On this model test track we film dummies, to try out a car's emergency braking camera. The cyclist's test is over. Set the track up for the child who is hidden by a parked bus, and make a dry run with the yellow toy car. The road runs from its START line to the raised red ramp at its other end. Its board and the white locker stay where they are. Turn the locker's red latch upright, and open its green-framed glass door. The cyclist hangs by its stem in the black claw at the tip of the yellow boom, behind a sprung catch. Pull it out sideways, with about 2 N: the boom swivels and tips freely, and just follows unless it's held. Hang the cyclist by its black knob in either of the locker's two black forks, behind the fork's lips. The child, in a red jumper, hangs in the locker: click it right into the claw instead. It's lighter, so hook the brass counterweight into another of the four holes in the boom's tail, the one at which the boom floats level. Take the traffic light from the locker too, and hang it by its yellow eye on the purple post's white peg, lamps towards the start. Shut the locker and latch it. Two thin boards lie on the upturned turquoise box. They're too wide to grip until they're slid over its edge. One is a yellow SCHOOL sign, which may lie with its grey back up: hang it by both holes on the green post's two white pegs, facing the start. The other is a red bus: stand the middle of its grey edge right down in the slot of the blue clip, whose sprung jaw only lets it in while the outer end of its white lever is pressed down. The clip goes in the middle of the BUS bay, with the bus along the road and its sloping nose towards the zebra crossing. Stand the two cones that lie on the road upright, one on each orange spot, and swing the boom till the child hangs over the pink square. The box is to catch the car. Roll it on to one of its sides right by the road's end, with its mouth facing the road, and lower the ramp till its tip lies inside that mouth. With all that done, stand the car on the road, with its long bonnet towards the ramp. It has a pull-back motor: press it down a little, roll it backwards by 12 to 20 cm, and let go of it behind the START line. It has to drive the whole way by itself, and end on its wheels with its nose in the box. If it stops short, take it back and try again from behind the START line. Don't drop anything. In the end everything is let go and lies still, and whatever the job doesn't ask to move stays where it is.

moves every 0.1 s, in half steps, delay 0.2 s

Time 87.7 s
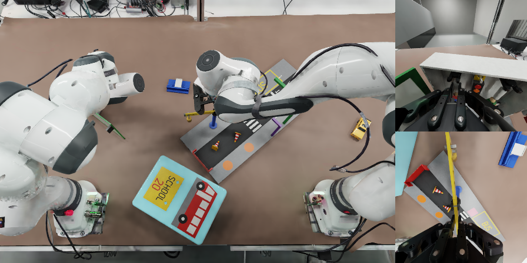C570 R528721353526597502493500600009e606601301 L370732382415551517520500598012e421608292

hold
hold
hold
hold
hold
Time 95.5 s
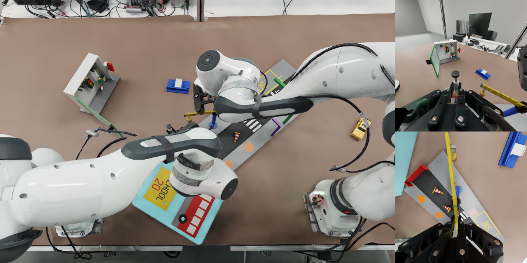C570 R528721353526597502493500600009e606601301 L475706326447552568578498562012e414602257

L584530514499516506490e560554465
L592532516501516507490
L599534515502518505490
L593532517502518505490
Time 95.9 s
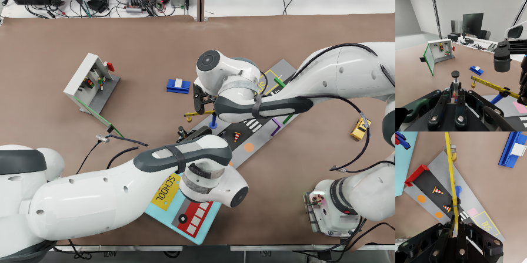C570 R528721353526597502493500600009e606601301 L485708325452552571582499557012e419606253

L599534515502518505490
L602538514502520505490
L611538513502520505490
L616540513502522505490
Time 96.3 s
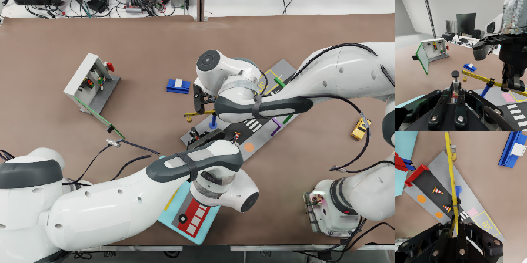C570 R528721353526597502493500600009e606601301 L496709324457551574586498551012e425612250

L597538514501518507490
L597540514501518507490
L602542514501520507490
L583540515502516505490
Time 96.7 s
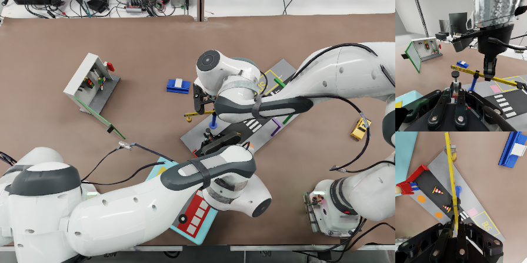C570 R528721353526597502493500600009e606601301 L509710324463551577589498545012e430618249

L590542515502518505490
L596544516501520507490
L589544517499518506490
L595546522499520506490
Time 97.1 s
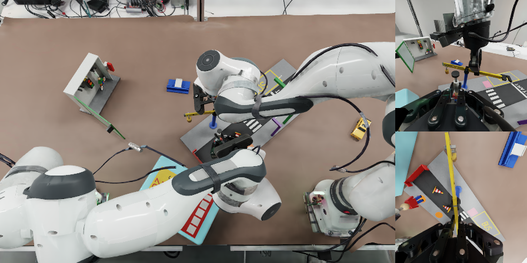C570 R528721353526597502493500600009e606601301 L520711324468551580592498539012e435623249

L601550528501522507490
L590550526501520507490
L593554539502522505490
L594558549502524505490
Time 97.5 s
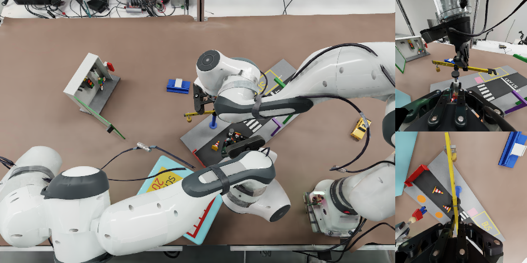C570 R528721353526597502493500600009e606601301 L531713325473551582595498532012e439630250

L575554546502520505490
L574556556501520507490
L576556562502522508490
L566552554502520508490
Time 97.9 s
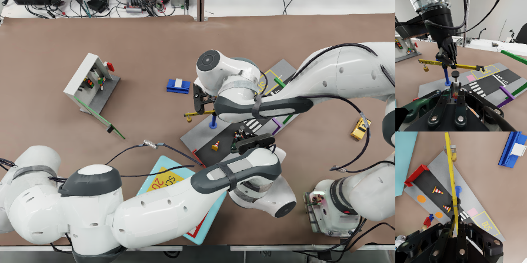C570 R528721353526597502493500600009e606601301 L540716330479551583597497526012e444636253

L562554557503520506490
L557554554503520506490
L554552552503520506490
L548548549502518508490
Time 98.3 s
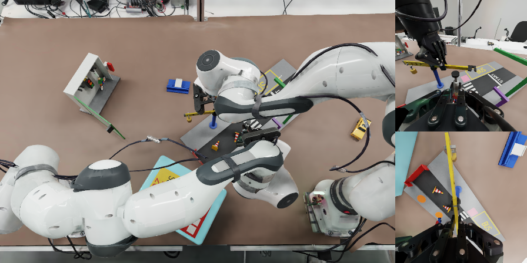C570 R528721353526597502493500600009e606601301 L547719336484552584598497521012e447641257

L540544540504516509490
L536542533504516509490
L534542530503516506490
L532542529503516506490
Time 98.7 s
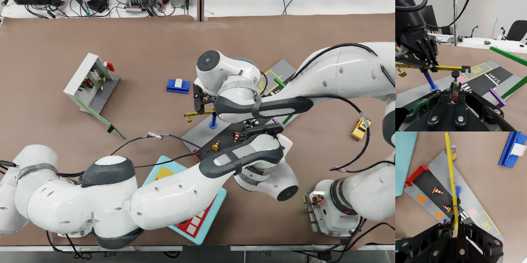C570 R528721353526597502493500600009e606601301 L551720341486552584598497517012e449644260

L531540531505516507490
L530540532505514507490
L530540532505514507490
L529540530504514509490
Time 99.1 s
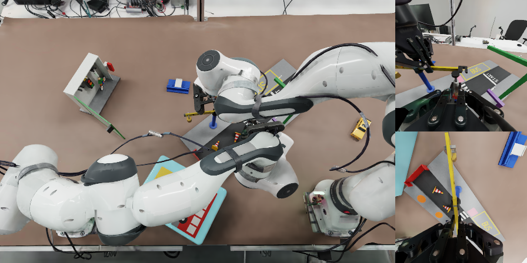C570 R528721353526597502493500600009e606601301 L553721343488552585599497515012e449646261

L525540525504514509490
L523538521504514509490
L520538518505512507490
L517536514505512507490
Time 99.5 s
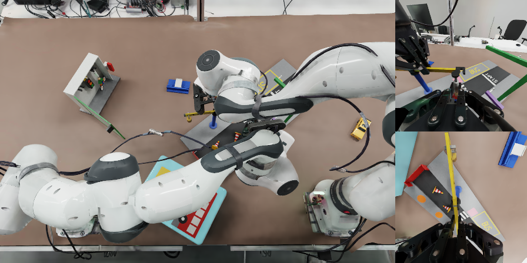C570 R528721353526597502493500600009e606601301 L554722345489552585599497514012e450647262

L517536514505512507490
L516536516505512507490
L514532517505510507490
L511522513504506505490
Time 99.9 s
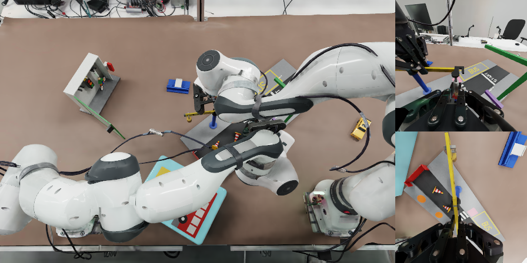C570 R528721353526597502493500600009e606601301 L555724345491551585599498512012e450649263

L508510507
L506498501
L501490498
L497490496
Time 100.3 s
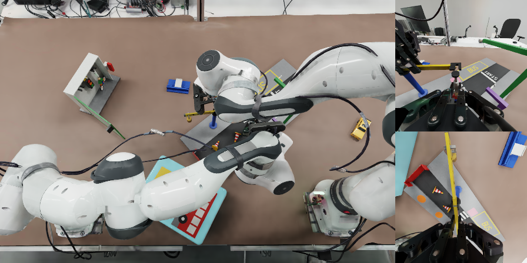C570 R528721353526597502493500600009e606601301 L557728347492549587600500509012e451652263

L495492497
L491496500
L491496500
L491496500
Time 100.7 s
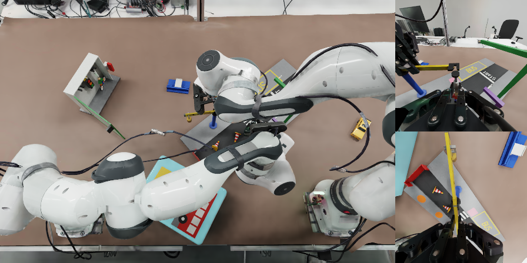C570 R528721353526597502493500600009e606601301 L558727347493549587600500508012e451653264

L491496500
L491496500
L491498500
L490500497
L490502497
L493504496
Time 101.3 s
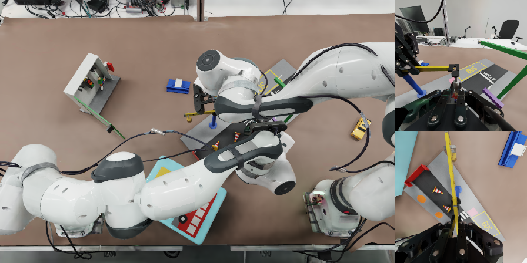C570 R528721353526597502493500600009e606601301 L557726347493549587600500509012e451652264

L494502494
L497502494
L498500495
hold
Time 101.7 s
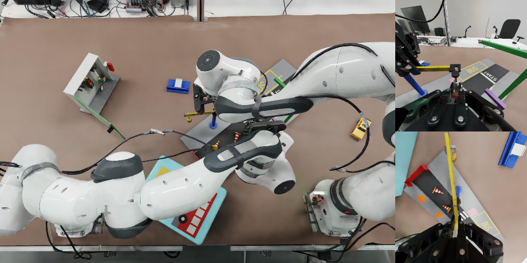C570 R528721353526597502493500600009e606601301 L556727347492550586600500509012e451652264

hold
hold
hold
hold
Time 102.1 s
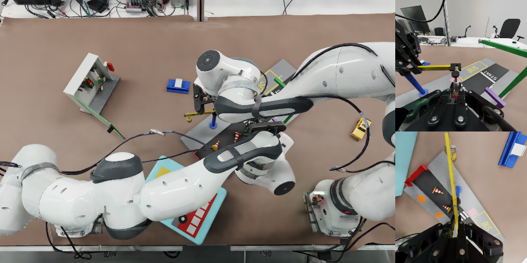C570 R528721353526597502493500600009e606601301 L556727346492550586600501509012e451651264

L499502515
L498504529
L497504539
L498504545
L504504543
L509504537
L511502534
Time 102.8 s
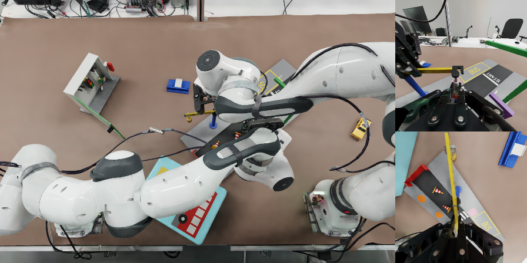C570 R528721353526597502493500600009e606601301 L554727351490550586599501511012e451651265

L513502530
L512502532
R500500496 L512502536
R500500496e498500499 L512502536e503512511
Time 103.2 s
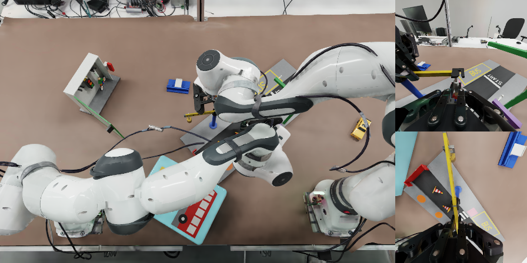C570 R528721353526597502493500600009e606601301 L554727353490550586599501511012e451651266

R500500496e498500499 L511502534e503514506
R500500496 L510502540
R498500495e500500500 L509504537e505518503
R498500495e500500500 L508504532e505522498
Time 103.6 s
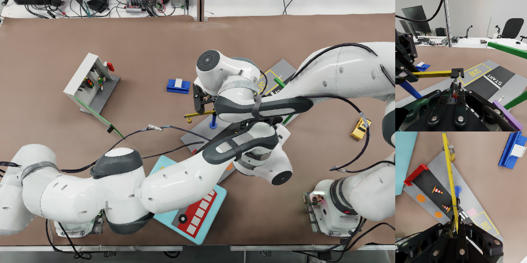C570 R528721353526597502492500600009e606601301 L554727354491550586599501510012e451651266

R498500495e500500500 L507506524e505528491
R498500495 L505506528
R498500495e500500500 L505506528e506530494
R500500496 L504508534
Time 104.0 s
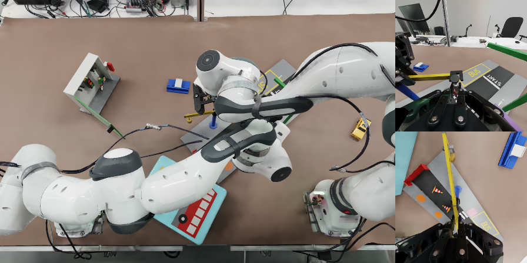C570 R528721353526597502492500600009e606601301 L555726356492551586600501509012e451651266

R500500496e500500500 L502508533e507530499
R500500496e500500500 L501510528e507532495
R500500496 L499510531
R500500496e500500500 L497510530e506534497
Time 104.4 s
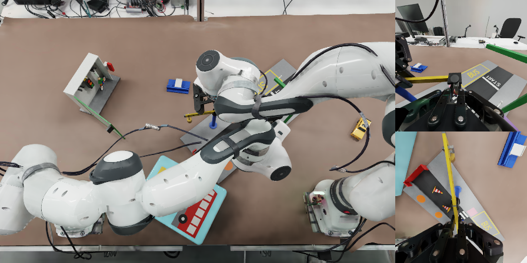C570 R528721353526597502493500600009e606601301 L555726357493551586600500508011e451652265

R500500496 L497512530
R500500496 L498514524
L499516518
L499514515
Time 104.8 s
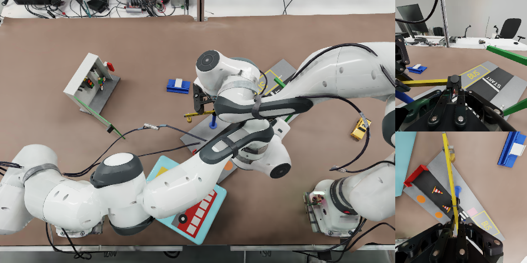C570 R528721353526597502494499600009e606601301 L555725359493551586600500509011e452654264

L499514515
L500516513
L500518509
L501522507
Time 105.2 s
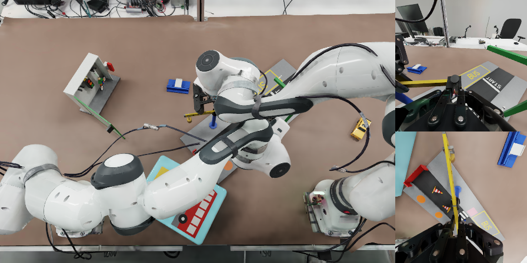C570 R528721353526597502494499600009e606601301 L555726360493550586600500508011e452654264

R500502496 L502524505
L502524505
L501522503
L501522503
L501522503
L501520503
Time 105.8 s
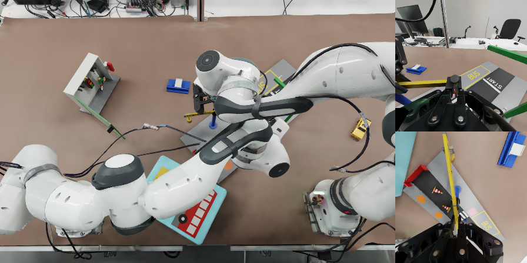C570 R528721353526597502494499600009e606601301 L555726360493550586600500508011e452655264

L502518501
L502516501
L502514501
L501510498
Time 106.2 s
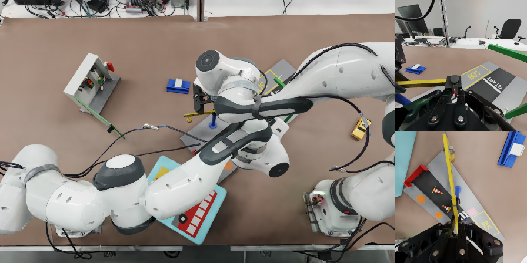C570 R528721353526597502494499600009e606601301 L555728361492550586600500509011e452656264

L501506498
hold
hold
R502498496
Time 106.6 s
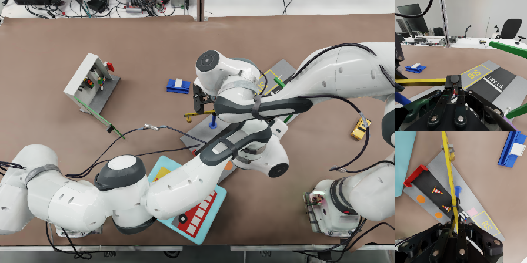C570 R528721353526597502494500600009e606601302 L555729361492550586600500509011e452658264

R502498496
R502498496
R502498496498498499527
R502498496498498499527
R502498496498498499527
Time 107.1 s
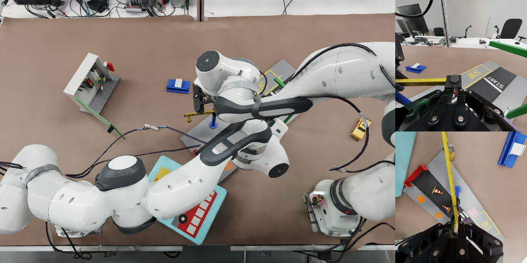C570 R528721353526597502494500600009e606601302 L555729360492550586600500509011e452658264

R509500500498498499517
R521506507
R525508509
R522508505
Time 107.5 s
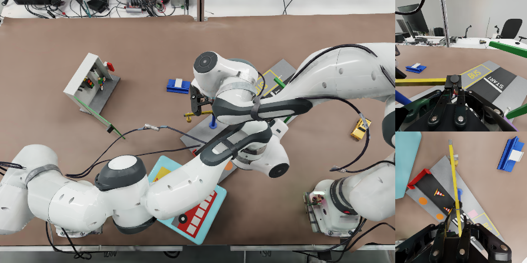C570 R525720352524597503493499600036e606601301 L555729360492549587600500509011e452658264

R517506502
R513504498
R506502497
R504498497
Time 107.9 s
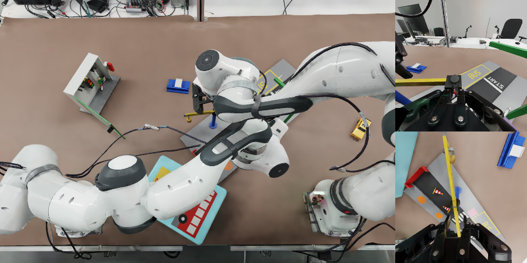C570 R528721353525597502494500600036e606601302 L555729361492550586600500509011e452658264

hold
R501496498
R500496500
R496478500
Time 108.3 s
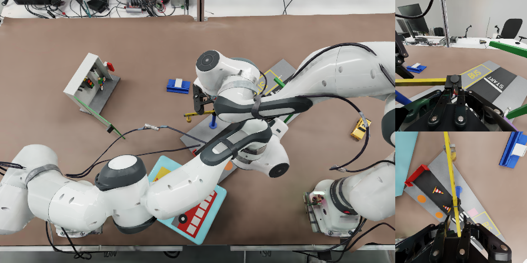C570 R528721353526597501493501600036e606601302 L555729360492550586600500509011e452658264

R491458500
R485434499
R478414499
R476414498
R475424496
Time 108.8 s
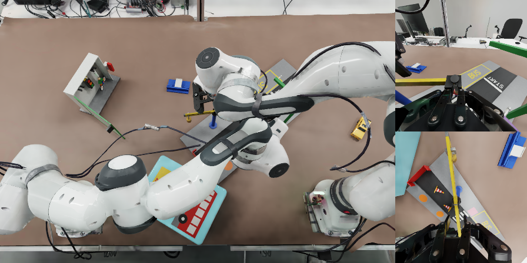C570 R527716353526597501493501600036e607600300 L555729360492550586600500509011e452658264

R481450497
R488474498
R491488500 L499506515494496499490
R493494501 L494514531489490499490
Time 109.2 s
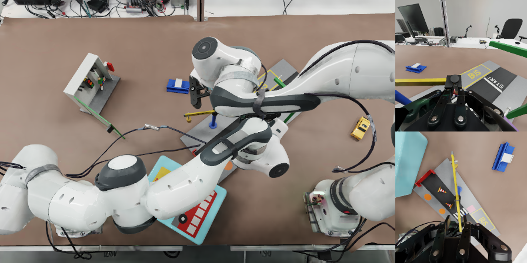C570 R525707352525597502493500600036e607599298 L555729360492550586600500509011e453658265

R493494501 L488518548483484498490
R493494501 L483522557481480497490
R493494501 L484522546486482497490
R493496501 L483524539489484499490
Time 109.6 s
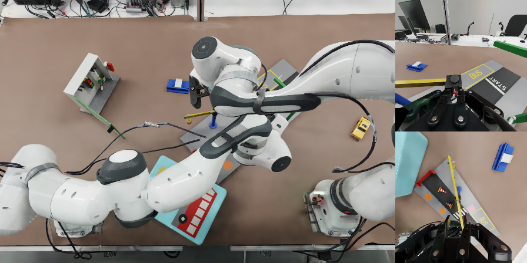C570 R525707352526597502493500600036e608599298 L554730365488555582599500515011e453659270

R493498501 L486528526492486498490
R496502500 L490530518494488499490
R497504501 L492530514494490499490
R497506501 L492528511496490500490
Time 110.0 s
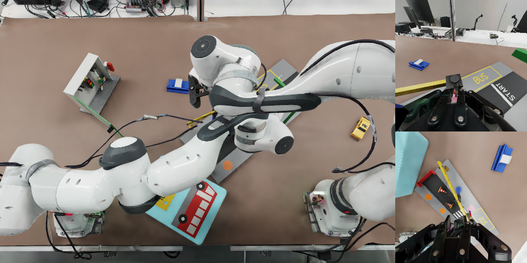C570 R525705352525597502492500600036e607599298 L551731372482561577597500523011e453661278

R497506501 L492526511496492500490
R497506501 L493524510496492500490
R497504501 L493522510496492500490
L493522508496494500490
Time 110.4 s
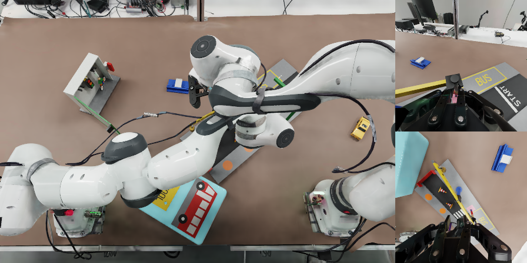C570 R525706352526597502492500600036e607599298 L549732374479563575596500527011e453663282

L497520505
L500520500
L504518497
L505518496
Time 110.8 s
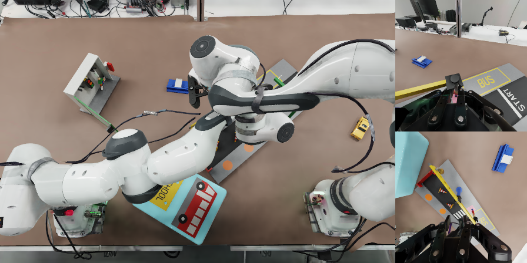C570 R524706352525597501492501600036e607599298 L548733376477565572596501530011e452665284

L505518496
L505518496
L504514497
L502508501
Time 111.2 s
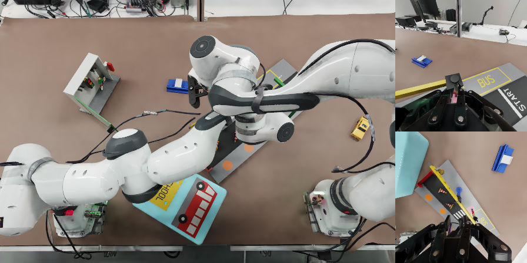C570 R524706352525597501492501600036e607599298 L548734375477566572596501529011e452665285

L501504503
L501504503
L501504503
L502504501
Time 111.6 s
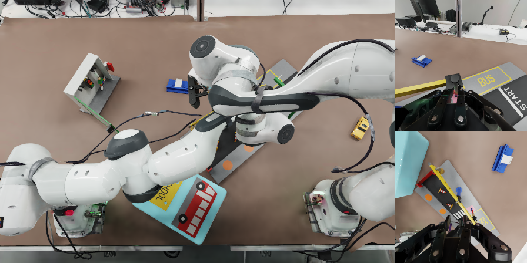C570 R524706352525597501493501600036e607599298 L548734375477565573596501530011e453667285

L503504499
L503504499
L503504499
L503504499
L503504499
L503504499
L503496499
L503488499
L502480501
L502474501
L500466500
Re500500500 L499466502e500478491
L499458502
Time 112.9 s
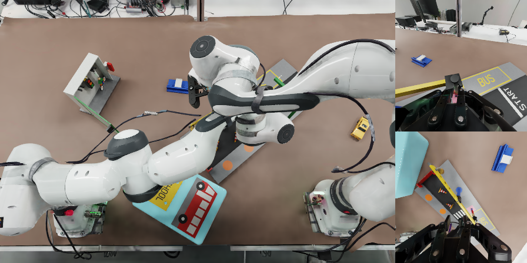C570 R524706352525597501493500600036e607599298 L548734375477565572595501530011e453667285

Re500500500 L499458502e500478487
L499454502
Re500500500 L496458503e501478485
Re500500500 L496464503e502482483
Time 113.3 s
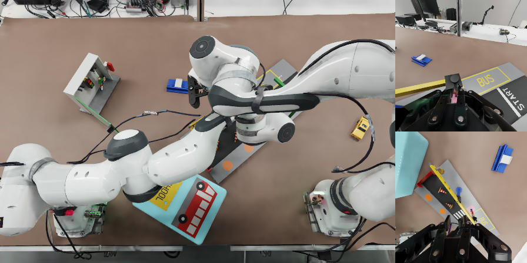C570 R524706352526597502493500600036e607599298 L549733375478566572595500530011e453666284

L494462503
Re500500500 L493466505e502484483
L492464507
Re500500500 L492466507e502484483
